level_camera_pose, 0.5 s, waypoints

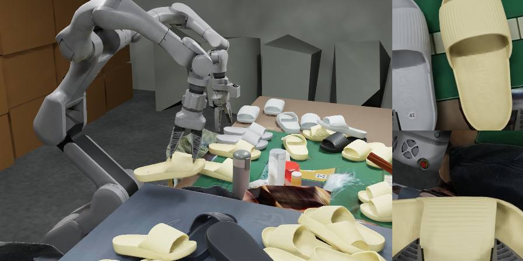R -47 643 1497, -20 98 -3, 98 20 -3, 71. L 136 750 2133, 10 99 -2, -51 4 -86, 119. Camera 879, 0 34 94, 100 0 0
R488661624480598497598520497071 L534688783510599498449504414119

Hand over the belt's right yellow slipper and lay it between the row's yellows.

R494663642487599510593515467064 L524679769510600500437506423120
